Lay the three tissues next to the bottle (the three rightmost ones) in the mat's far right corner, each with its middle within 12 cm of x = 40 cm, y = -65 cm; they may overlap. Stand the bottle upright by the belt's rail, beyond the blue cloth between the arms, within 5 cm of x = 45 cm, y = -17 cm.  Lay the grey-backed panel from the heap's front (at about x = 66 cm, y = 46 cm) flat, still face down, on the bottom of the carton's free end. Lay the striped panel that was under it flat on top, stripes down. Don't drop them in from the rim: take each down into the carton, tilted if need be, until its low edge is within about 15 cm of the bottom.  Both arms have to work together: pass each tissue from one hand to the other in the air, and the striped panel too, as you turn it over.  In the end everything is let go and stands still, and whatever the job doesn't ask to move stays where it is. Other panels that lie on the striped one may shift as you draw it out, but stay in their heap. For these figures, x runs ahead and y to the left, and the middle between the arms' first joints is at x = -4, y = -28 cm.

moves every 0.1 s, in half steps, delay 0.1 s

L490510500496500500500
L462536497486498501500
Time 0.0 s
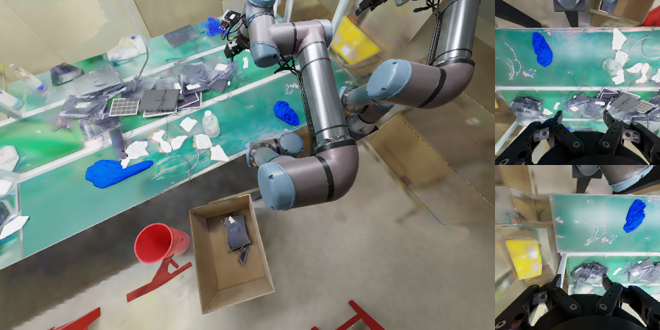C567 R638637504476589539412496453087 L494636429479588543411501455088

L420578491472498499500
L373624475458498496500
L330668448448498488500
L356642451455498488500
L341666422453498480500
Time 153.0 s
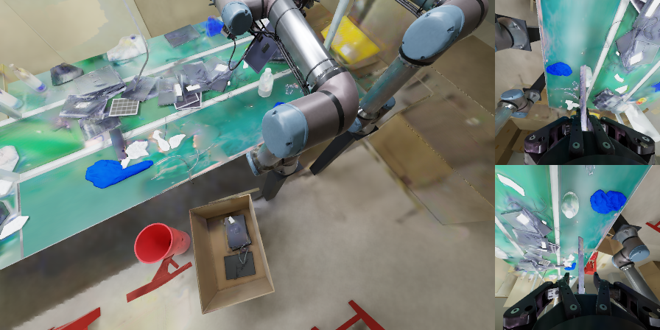C567 R534632466438562452561499421055 L514630450549579537439501579012

R500498500500500502460 L508490506
R500498500500500502460 L504494504
R500498500500500502460 L502496502
hold
R500500500500500500460
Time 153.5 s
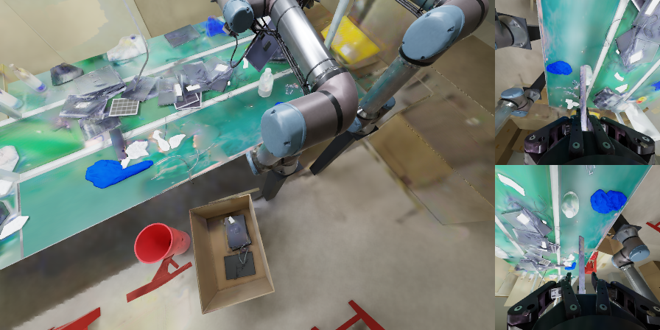C567 R534632466438561452561500421032 L516629451549579537439501579012

R500500500500500500468
R500500500500500500484 L500500500502500500537
R500500500500500500485 L500500500500500500537
R500500500500500500488 L500500500500500500537
R500500500500500498488 L500502500500500500537
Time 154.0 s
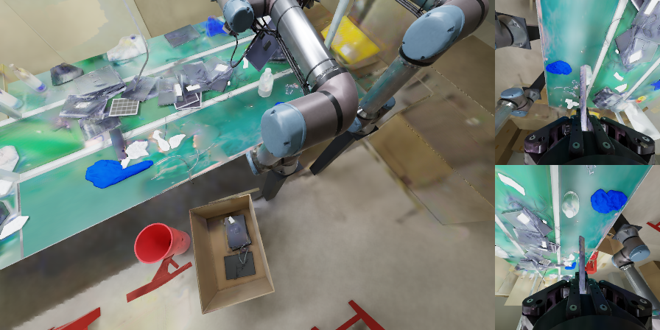C567 R534632466437561452561500421012 L516628451549579537439500579020

R500500500500500500488 L496496496500500500528
L492490492500500500513
L490484490
L488480490
L488480490
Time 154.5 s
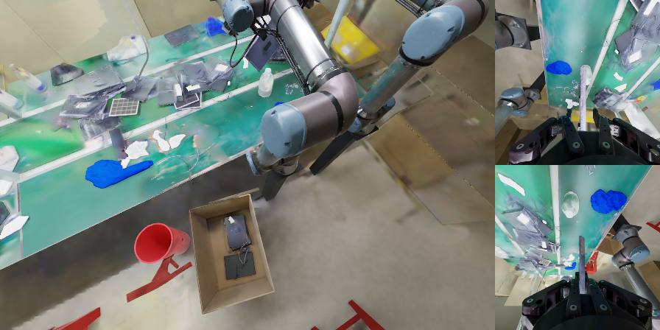C567 R534632466438561452561500421012 L515627450549579538439500579049

L488480490
L488482492
L488484492
L490486492
L490486494
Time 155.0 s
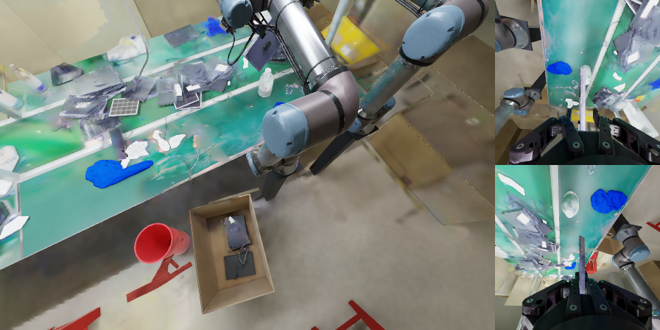C567 R534631466437561452561500421012 L513624449549579538439500579049

L492488494
L492488494
L494490496
L494492496
L494492496
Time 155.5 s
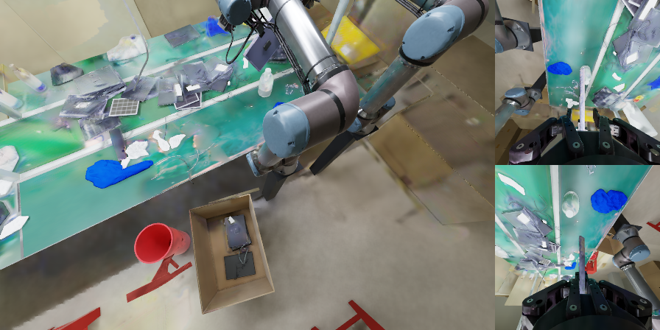C567 R534631466437561452561500421012 L512623448549579538439500579049

L494494496
L496494496
L496494496
L496494498
L496494498
